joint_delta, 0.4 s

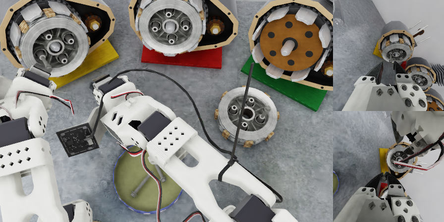R joints -49 -9 20 22 -9, 214 104 151, 61 60 -52, 49 23 84, 4. L joints -24 -43 35 45 -42, 216 185 165, 77 24 -59, 61 -52 60, 24. Camera -23 -2 567, 42 -1 -91, 2 -100 1

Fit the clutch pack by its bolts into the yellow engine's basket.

R478221758627076496 L518558512433495502
